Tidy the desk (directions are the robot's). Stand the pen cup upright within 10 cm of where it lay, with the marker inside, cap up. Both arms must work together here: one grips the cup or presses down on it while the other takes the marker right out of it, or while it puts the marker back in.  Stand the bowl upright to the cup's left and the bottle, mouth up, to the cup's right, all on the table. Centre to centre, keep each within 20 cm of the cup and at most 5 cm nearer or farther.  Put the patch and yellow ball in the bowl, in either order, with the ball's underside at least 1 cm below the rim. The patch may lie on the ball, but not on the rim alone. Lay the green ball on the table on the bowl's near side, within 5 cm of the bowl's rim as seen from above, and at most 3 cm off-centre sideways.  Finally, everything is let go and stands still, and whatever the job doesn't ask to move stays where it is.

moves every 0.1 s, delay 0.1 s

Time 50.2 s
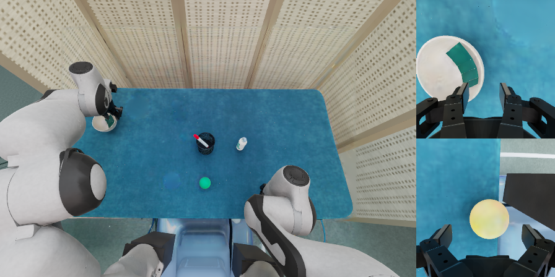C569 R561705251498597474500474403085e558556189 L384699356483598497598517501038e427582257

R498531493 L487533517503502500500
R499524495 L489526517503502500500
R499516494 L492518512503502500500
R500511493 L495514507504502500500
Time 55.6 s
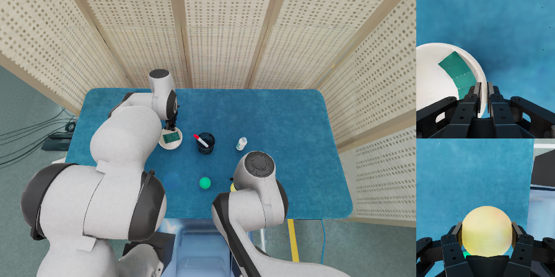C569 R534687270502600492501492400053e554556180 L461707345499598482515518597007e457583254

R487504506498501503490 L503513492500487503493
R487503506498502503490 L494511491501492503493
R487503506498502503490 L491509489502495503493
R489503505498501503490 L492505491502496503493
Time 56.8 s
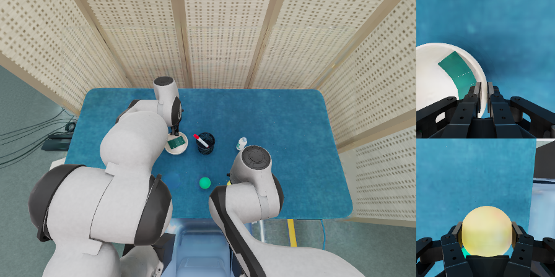C569 R531688272499599489500489401053e554556185 L463711341500598482501518598007e459583253

R501498499 L498499498
R501498499
R501498499
R501498499
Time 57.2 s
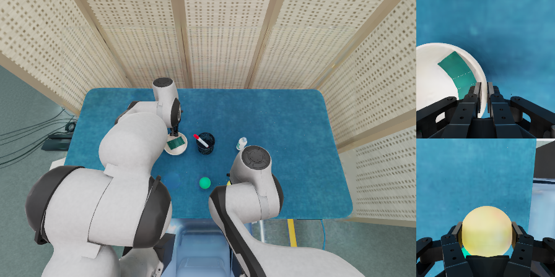C569 R531688272499599489500489401053e554556185 L462711340499598482499518598007e460582252

R501499499
R501499498
R501500498
R501501498
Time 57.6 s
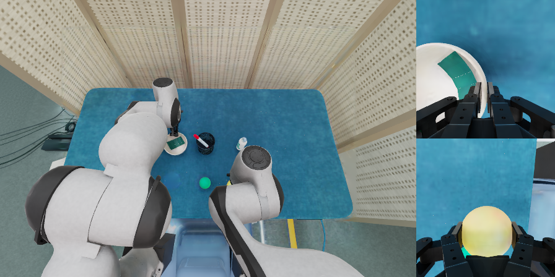C569 R531687272499599489500489401053e554556185 L462711340499598482499518598007e460582252

R501501498
R501502498
R501501498
hold
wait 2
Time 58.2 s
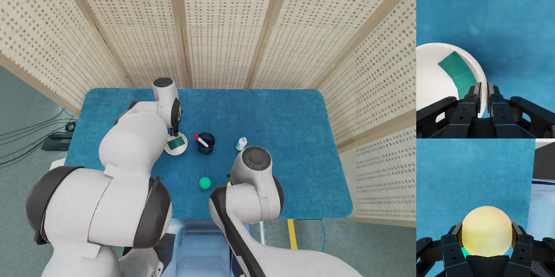C569 R531688271499599489500489401053e554555184 L462711340499598482499518598007e460582252

hold
hold
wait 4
L500500499499500500529
L499500498499500500529
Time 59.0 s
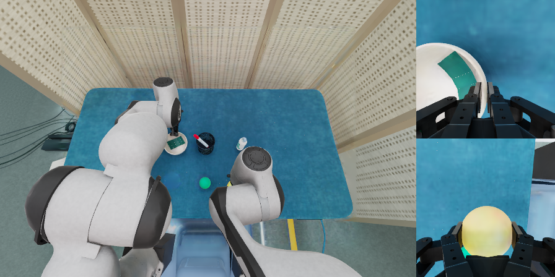C569 R531687271499599489500489401053e554555184 L462710340499598483500517598008e460582252

L500500498500500500528
L499500499500500500519
L499496499500500500510
L499493500
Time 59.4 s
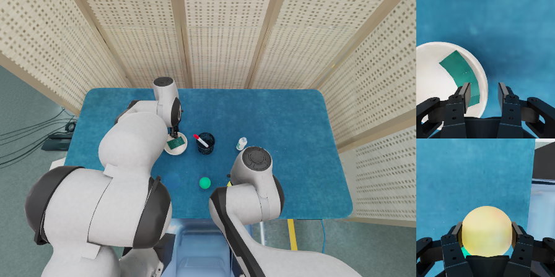C569 R531687271499599489500489401053e554555184 L463710340499598482500518598035e459582252

R496497505501502500490 L499481501
R491494508501505500490 L498471502
R478487519501511500490 L491458497
R465479530501517499490 L484450490501499500500
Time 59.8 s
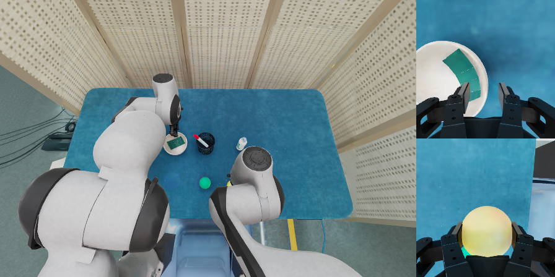C569 R530687272499600490498490401053e553556184 L463705341499598482501518598036e458579250

R448477542501522499490 L471447475503499500500
R436479550500526499490 L462449459504499499500
R429488555499528499490 L453455442504499499500
R427496559498529499490 L449461430504499498500
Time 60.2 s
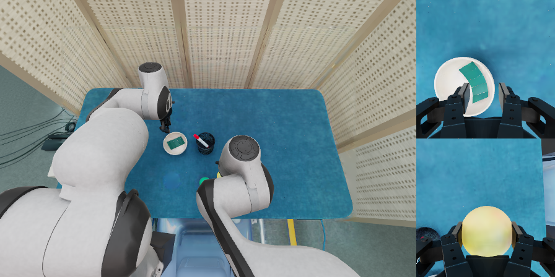C569 R518679282497600496478496403053e552556188 L454689338497599485500515599036e452571241

R428506562497529498490 L447468425505500497500
R429513564497529497490 L448473424507500496500
R429520565497530497490 L449478424509500496500
R429525565497530497490 L450481425509500495500
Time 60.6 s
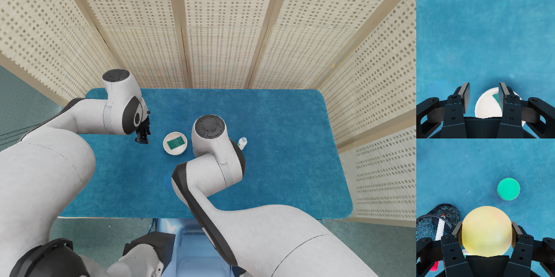C569 R497677297496600500452497412053e548559204 L435678320495599486500514599036e438560222

R428532568497530497490 L455485431509500495500
R429538571497530497490 L459488438510500494500
R436547568498529496490 L473493453509500495500
R443554564498528496490 L484497466508500495500
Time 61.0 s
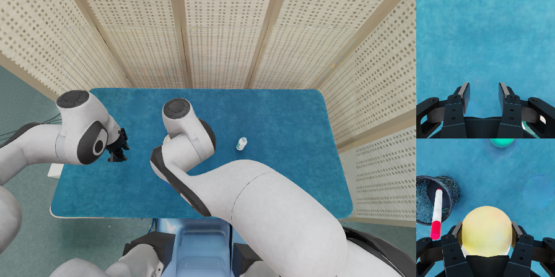C569 R476683313495600500429497429053e541569224 L418672300496599490500510599036e423556200

R457559551499523495490 L496501481507501496500
R469559540499519495490 L503504491505501497500
R482550528499512495490 L505506498504501498500
R491541521500508496490 L504506501504501499500
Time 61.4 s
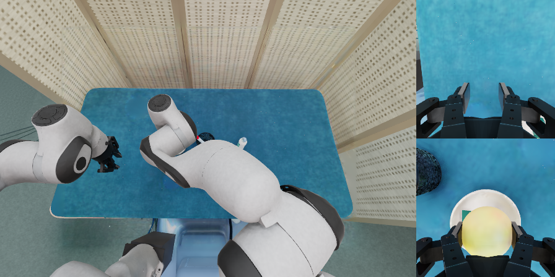C569 R464698324497600500416497445053e532584238 L415671293499600493499507600036e418557189

R499527512500505497490 L503506502504501499500
R504517505501504497490 L503506502504501499500
R504509505502503498490 L503505501
R503506505502503498490 L502503500
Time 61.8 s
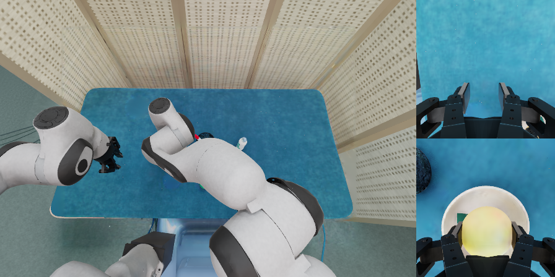C569 R463706325498600498414497448053e529590242 L415672294499600495500505600036e418557189

R503505504502502498490
R503506503501502497490
R503506503501502497490 L499498500
R503506503501502497490
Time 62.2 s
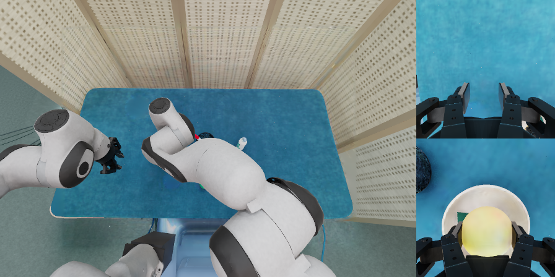C569 R463706325498600499414497449053e529590242 L416672294500600497500503600036e418558188

R502506502
R501505502
R500503502
R499501502
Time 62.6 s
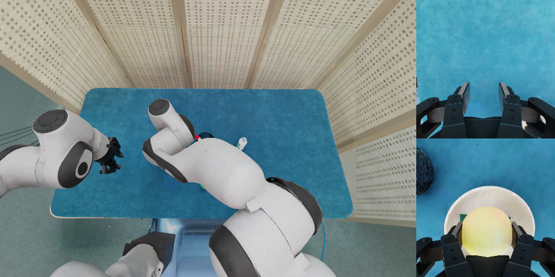C569 R464708325500600499413500450053e529590242 L416672294500600497500503600036e418558188

R498499503
R498499503
R499499502
hold
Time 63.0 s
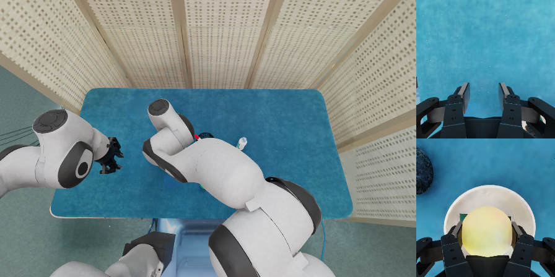C569 R463708326500600500413500450053e529591243 L416672294500600497500503600036e418558188

hold
hold
hold
hold
hold
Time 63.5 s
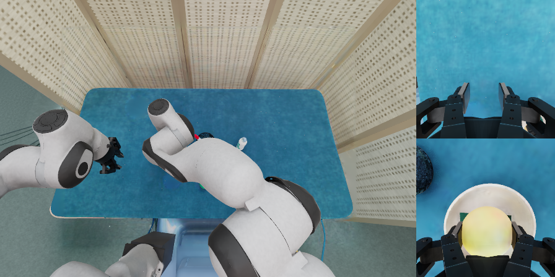C569 R463708326500600500413500450053e529591243 L416672294500600497501503600036e418558188

R500499500500500500515
R500499500500500500515
R500499500500500500515
R500498499500500500508
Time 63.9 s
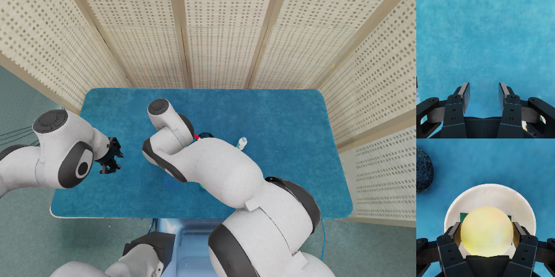C569 R463708326500600500413500450068e529591243 L416672294500600497501503600036e418558188

R500495499
R500491499
R502479497
R504469494
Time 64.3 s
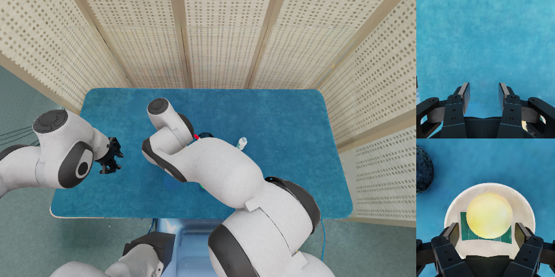C569 R463707327500600500413500450068e529591242 L416672294500600497501503600036e418558188

R514460481
R522455469
R537461448
R550468430
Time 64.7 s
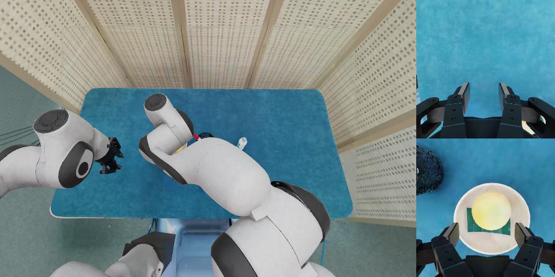C569 R465698325501600501413502450068e531585238 L416672294500600497501503600036e418558188

R560479417
R564487411
R566495409500499503500
R567500408501499503500
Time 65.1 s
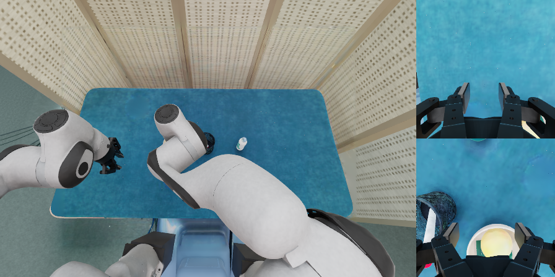C569 R480692306502600498413501451068e539570224 L416672293500600497501503600036e418558188

R562505415502499503500
R558509422502499503500
R545508439502499502500
R534507454503500502500
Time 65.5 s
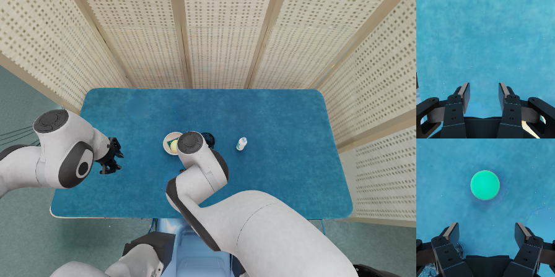C569 R494695288502600497413500450068e544562211 L416672293500600497501503600036e418558188

R522503471503500502500
R513501482503500503500
R509499489502500503500
R507499492502499503500
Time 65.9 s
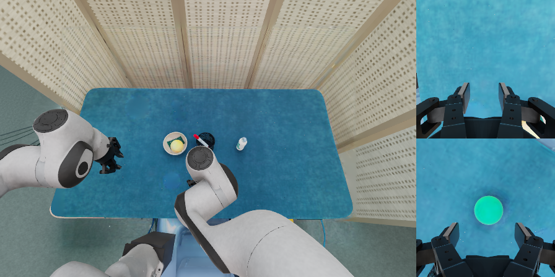C569 R500696280502600498413501450068e546559205 L416672294500600497500503600036e418558188

R506499492
R506499492
R506499492
R505499494
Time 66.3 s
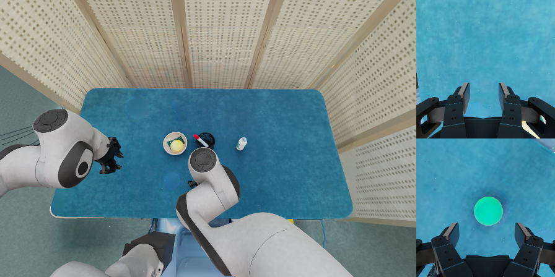C569 R500696280500600499413500450068e547559203 L416672294500600497500503600036e418558188

R502499497
hold
hold
R498501501
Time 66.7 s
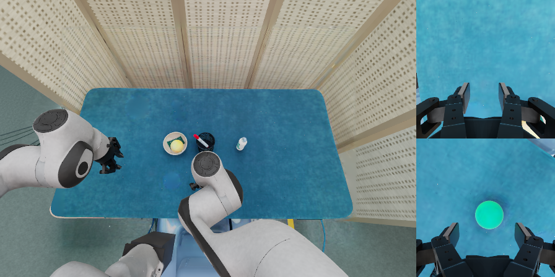C569 R501696278499600500414500450068e548558201 L416672294500600497500503600036e418558188

R499501501
R499501501
R499501501
R499501501
R499501501
R499501501
R499501501
R497506504499500500508
R494510507499500500508
R492522509499500500505
R490532512
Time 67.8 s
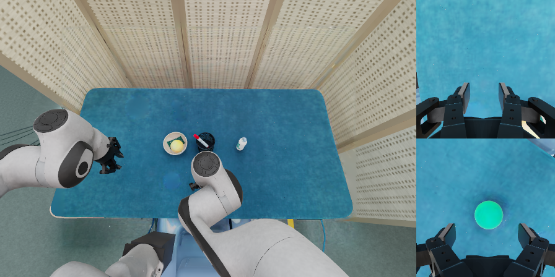C569 R501696278499600500414499450076e547559202 L416672294499600497501503600036e418558188

R491541510
R494547509
R496545508
R498540507
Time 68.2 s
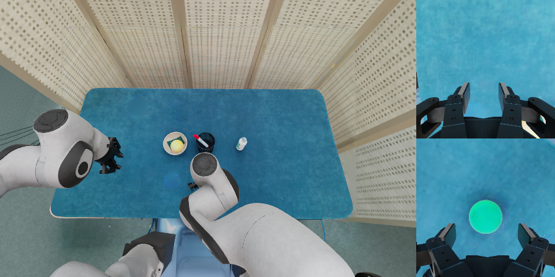C569 R499706279498600499414498449076e545562211 L416672294499600497501503600036e418558188

R498531507
R497524507
R499517502
R502512498
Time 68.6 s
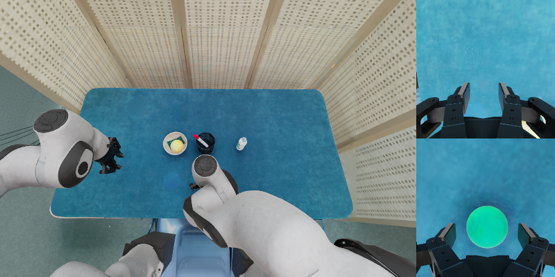C569 R499715279498600498414497449076e543566219 L416672294499600497501503600036e418558188

R502507498
R502505498
R502503499502501498500
R502503499
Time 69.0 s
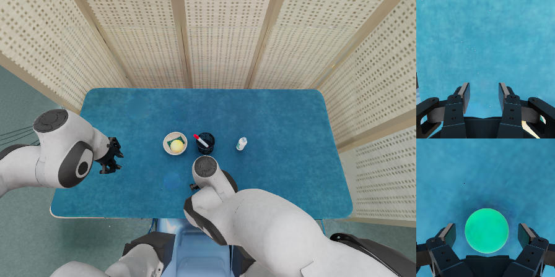C569 R499717279498600498414497449076e543567220 L416672294500600497501503600036e418558188

R502503499
R502503499
R501502499
R501502499
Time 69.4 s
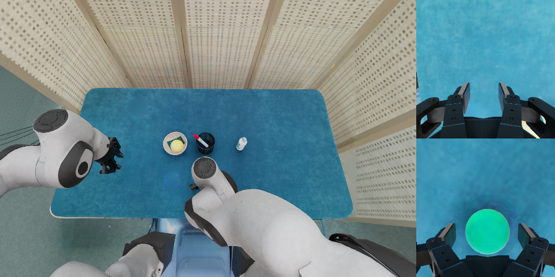C569 R500717279499600499414499450076e542567220 L416672294500600497500503600036e418558188

hold
hold
hold
hold
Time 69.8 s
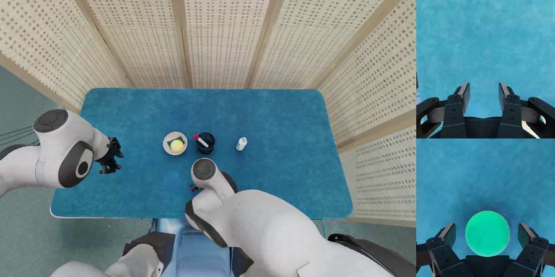C569 R500717279500600500413500450076e542567220 L416672294500600497500503600036e418558188

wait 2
R499499500500500500460
R499499500500500500460
R499499500500500500460
R499499500500500500460
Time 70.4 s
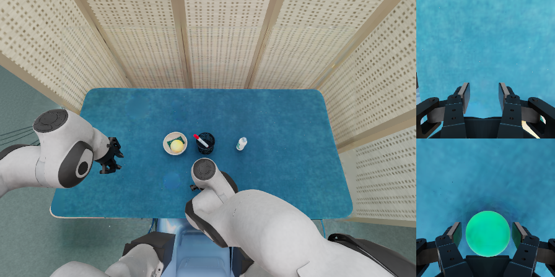C569 R500717279500600500413500450057e542567220 L416672294500600497500503600036e418558188

R499498500500500500460
R500498500500500500460
R500495500500500500460
R500491500500500500460
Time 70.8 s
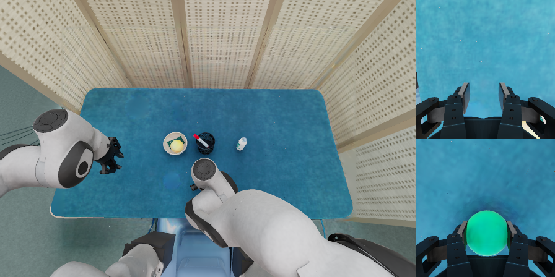C569 R500717279500600500413500450043e542567220 L416672294500600497500503600036e418558188

R493483505500500500460
R486476509
R469472519
R454470528
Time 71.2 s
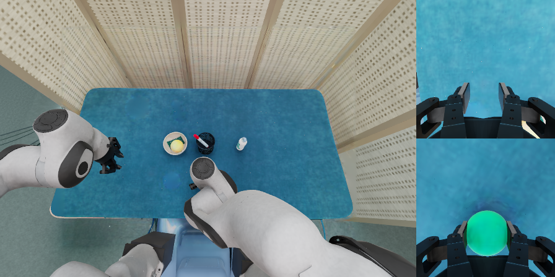C569 R498715281499600501414500449043e542566220 L416672294500600497500503600036e418558188

R436475540
R423482548
R422496550496501500490
R425508549496501500490
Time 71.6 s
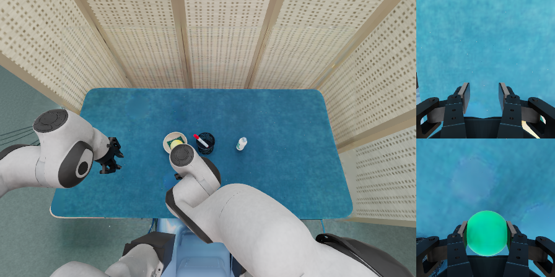C569 R481705291500600503414501449043e538568221 L416672294500600497500503600036e418558188

R442522540496501500490
R457531532496501499490e466542534
R476534522497501498490e471534525
R488533514497501498490
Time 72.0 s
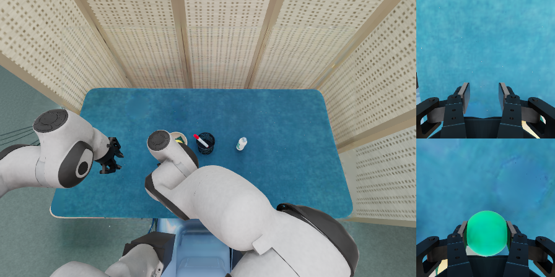C569 R464710301499600502414500449043e530577230 L416672294500600497500503600036e418558188

R496523504497501499490
R501514498
R501505498
hold
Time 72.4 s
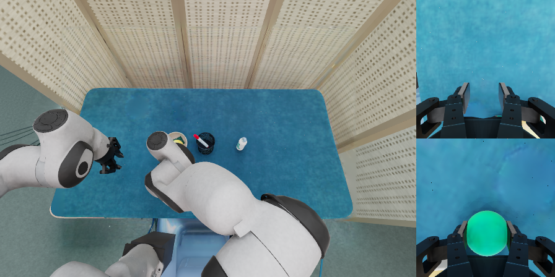C569 R463717302501600500414501449043e525583234 L416672294500600497500503600036e418558188

hold
hold
hold
hold
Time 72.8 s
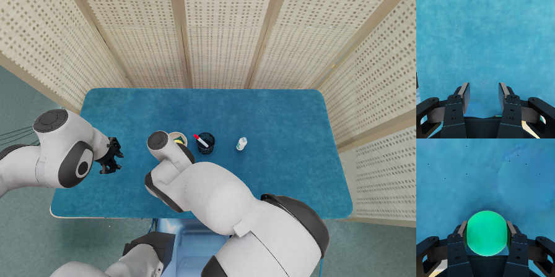C569 R463717302500600500413500450043e525583234 L416672294500600497500503600036e418558188

hold
hold
R500499500500499500525
R500498500500499500525
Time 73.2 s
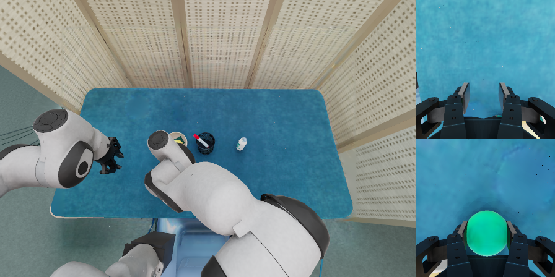C569 R463717302500600500413500451043e525583233 L416672294500600497500503600036e418558188

R500498500500499500525
R500498500500500500518
R501494500500500500508
R501490500e497494492
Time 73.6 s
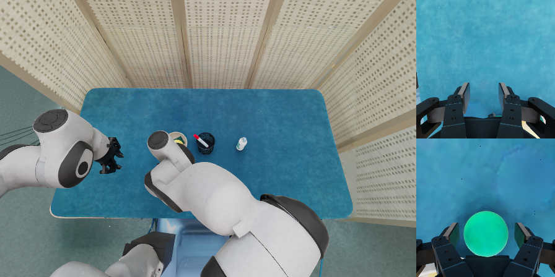C569 R463717302500600500413500450068e525583233 L416672294500600497500503600036e418558188

R501479500e499489487
R502469500
R506455497
R512445495
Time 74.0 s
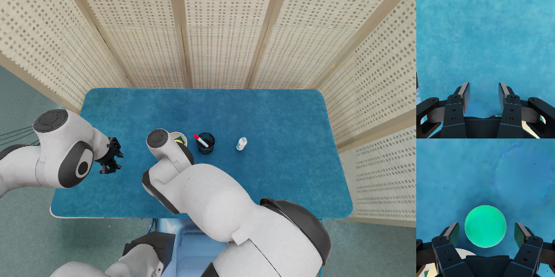C569 R462713303499600500413499450068e525581231 L416672294500600497500503600036e418558188

R525437491
R536434487
R550436482
R561439478
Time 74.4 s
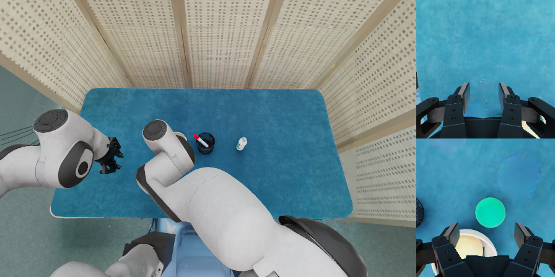C569 R466696303499600501414499450068e530573223 L416672294500600497500503600036e418558188

R565449476
R565458475
R553472477
R541482479
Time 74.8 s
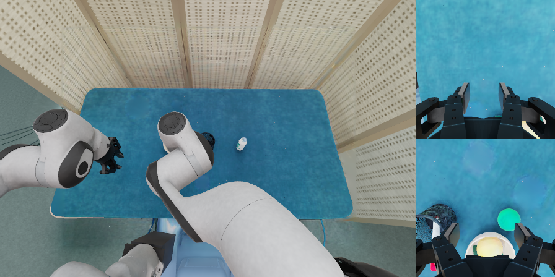C569 R482681300499600501413499450068e540563212 L416672294500600497500503600036e418558188

R525491483
R515497487
R509499491
R507499493
